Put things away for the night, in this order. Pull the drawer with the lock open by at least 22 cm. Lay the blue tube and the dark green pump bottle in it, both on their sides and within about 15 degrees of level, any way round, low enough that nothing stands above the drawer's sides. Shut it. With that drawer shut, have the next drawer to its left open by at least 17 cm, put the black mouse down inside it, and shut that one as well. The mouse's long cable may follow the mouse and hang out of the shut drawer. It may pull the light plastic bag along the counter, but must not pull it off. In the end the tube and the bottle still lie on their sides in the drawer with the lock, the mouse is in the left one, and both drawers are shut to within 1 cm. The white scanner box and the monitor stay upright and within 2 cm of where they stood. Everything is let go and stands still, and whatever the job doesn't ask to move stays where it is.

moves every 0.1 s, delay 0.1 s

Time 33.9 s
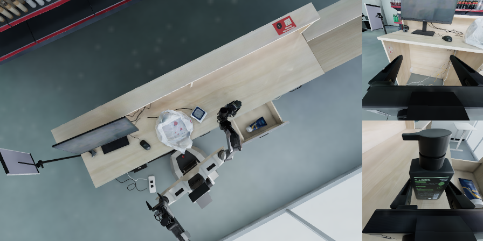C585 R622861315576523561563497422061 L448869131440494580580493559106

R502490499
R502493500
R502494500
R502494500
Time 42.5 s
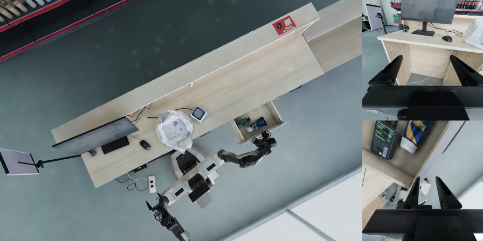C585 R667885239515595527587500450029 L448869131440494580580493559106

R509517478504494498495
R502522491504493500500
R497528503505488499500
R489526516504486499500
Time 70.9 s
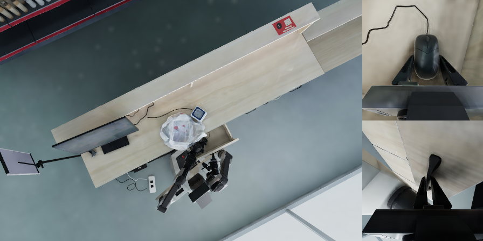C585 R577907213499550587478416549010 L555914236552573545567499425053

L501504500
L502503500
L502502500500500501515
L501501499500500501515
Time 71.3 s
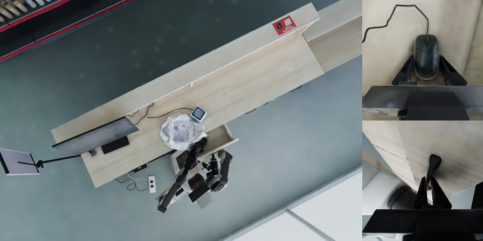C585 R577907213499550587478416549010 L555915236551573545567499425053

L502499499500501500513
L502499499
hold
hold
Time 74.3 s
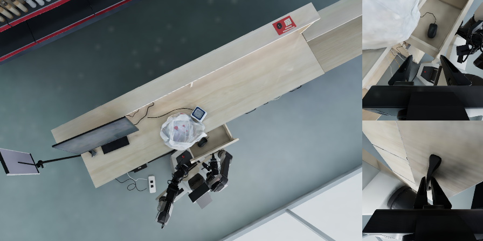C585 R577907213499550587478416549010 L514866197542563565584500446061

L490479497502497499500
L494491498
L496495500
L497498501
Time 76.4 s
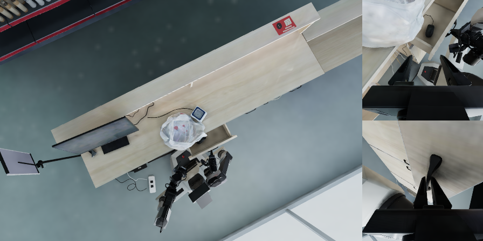C585 R573907222499550587477416548010 L512862196541562567585500448061

R486499530
R483499535501502503491
R483499535500503504491
R483499536500503505491
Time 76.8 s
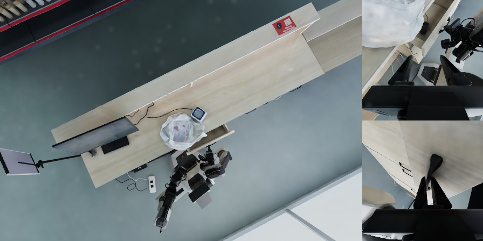C585 R567907233499550587472417548010 L512861196541562567585500448061

R483498535500503506491
R484498532501504506491
R486497529501504506491
R488497525501504506491
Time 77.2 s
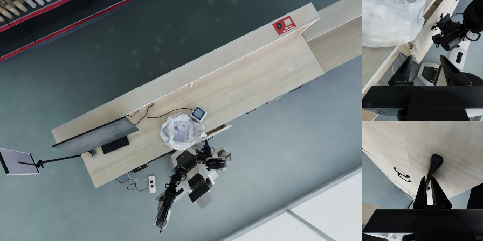C585 R562907245499550586472417548010 L512861196541561567585500448061

R490497521501504506491
R493497514502503505491
R494497513502503504491
R494497513502502503491
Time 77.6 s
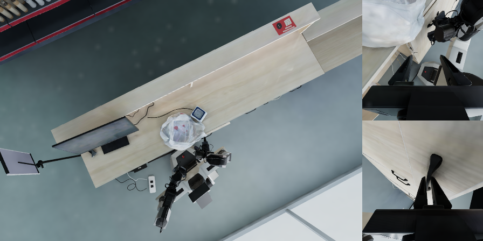C585 R559907250498551586475417549010 L512861196541561567585500448061

R494497513502502503491
R494497512503502503491
R494497512503503503491
R495497510502503503491
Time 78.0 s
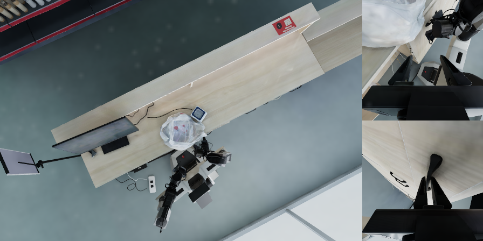C585 R558907253498551586475416549010 L512861196541561567585500448061

R495497510502502503491
R495496510502502503491
R496496509503502503491
R497496506503502503491
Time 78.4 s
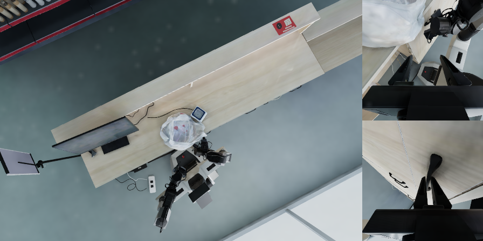C585 R557907254498551586475417549010 L512861196541561567585500448061

R497497505503503503491
R498497505502503502491
R498496505502502502491
R498496505502502502491
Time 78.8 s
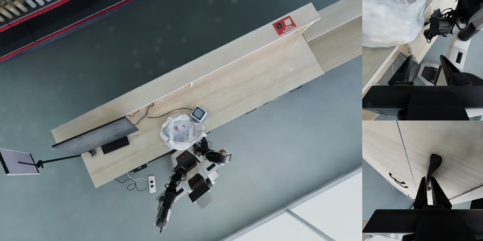C585 R557907254498551586475416549010 L512861196541561567585500448061

R498496505503502502491
R498496505503502502491
R497497505502502502491
R497497505502502502491
R498497505503502502491
R498496505503502502491
R498497505502502502491
R498497505502502502491
R499496502502502502514
R501496499503502502500
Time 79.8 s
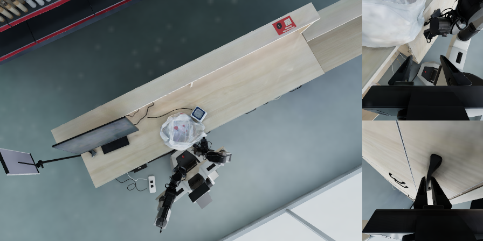C585 R558907254499551586474417549011 L512861196541561567585500448061

R500496498502501503500
R492494498503500506495
R491494497503500507504
R491493496502500506500
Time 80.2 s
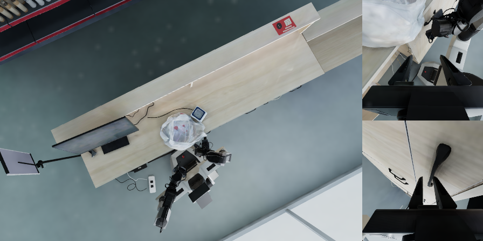C585 R561908253502551586472418549021 L512861196541561567585500448061

R489489492502500507500
R487485489503500508500
R485474477503499509500
R487466468503499508500
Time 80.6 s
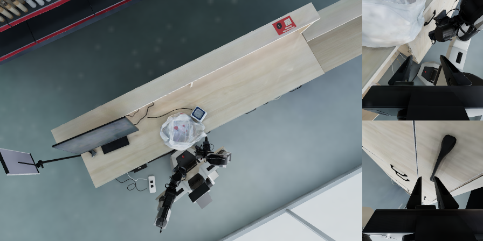C585 R564905247506551586472418551025 L512861196541561567585500448061

R483468471503497508500
R482476478502496508500
R484487489500498508500
R485494495500498508500
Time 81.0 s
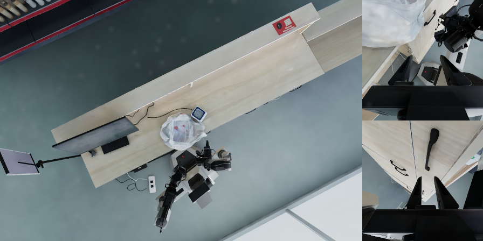C585 R564896239504549587470418548025 L512861196541561567585500448061

R486497498500500509500
R486498499501500508500
R486498499501500508500
R486498499501499508500
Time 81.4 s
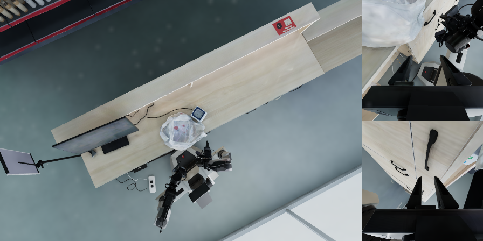C585 R564896238504549587471417548025 L512861196541561567585500448061

R486498499500499508500
R486498499500499508500
R486497499501500508500
R486497499501500508500
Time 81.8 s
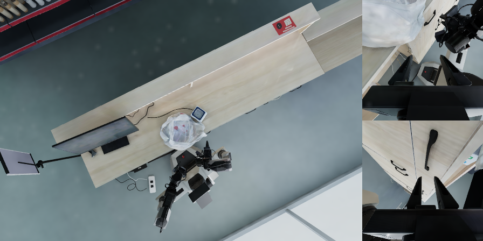C585 R564896238504549587470418548025 L512861196541561567585500448061

R486498499500499508500
R486498499500499508500
R487498499501500508500
R487498499501500509500
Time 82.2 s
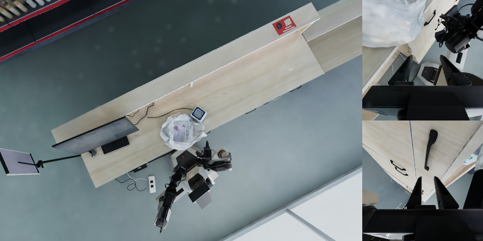C585 R564896238504549587470418548025 L512861196541561567585500448061

R486498499500499508500
R486498499500499508500
R486498499501500508500
R486498499501500508500
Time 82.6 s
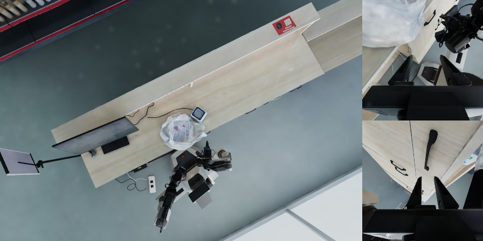C585 R564896238504549587470418548025 L512861196541561567585500448061

R486498499500500508500
R486498499500499508500
R486498499501499509500
R487498499501500509500
R486498499500500508500
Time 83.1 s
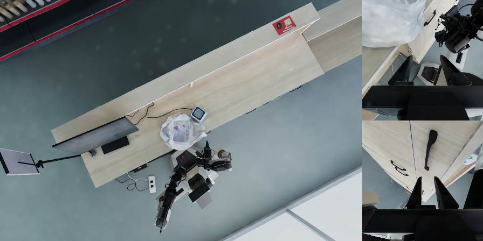C585 R564896238504549587471417548025 L512861196541561567585500448061

done
